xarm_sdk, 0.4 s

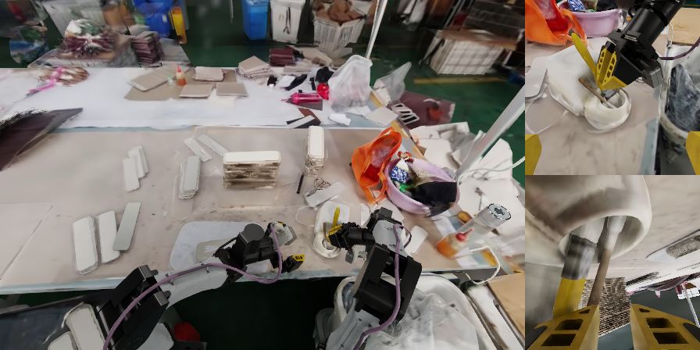R 386 -277 101, 35 68 -64, -77 60 21, 21. L 297 -128 186, 42 -86 -28, -90 -44 0, 94. Camera -56 -38 879, 68 3 -73, 7 -100 2
right.set_servo_cartesian([386.0, -276.9, 100.7, 161.7, 47.3, -141.5])
right.set_gripper_position(187)
left.set_servo_cartesian([297.4, -128.0, 186.5, 179.6, -73.5, -63.5])
left.set_gripper_position(845)

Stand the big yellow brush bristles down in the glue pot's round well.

right.set_servo_cartesian([364.9, -305.4, 135.1, 166.0, 48.0, -138.0])
right.set_gripper_position(230)
left.set_servo_cartesian([297.5, -128.1, 186.6, 179.7, -73.5, -63.5])
left.set_gripper_position(848)
